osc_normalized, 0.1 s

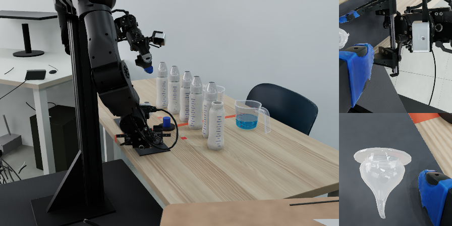R 163 -69 20, 39 86 -33, 91 -42 0, 49. L 216 5 230, 5 -80 -60, -35 -58 74, 54. Camera -270 -1127 508, 42 84 -34, 90 -45 0

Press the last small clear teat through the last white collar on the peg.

[-0.002, 0.003, 0.000, 0.000, 0.000, 0.000, -0.04, 0.000, 0.000, 0.000, 0.000, 0.000, 0.000, -0.17]
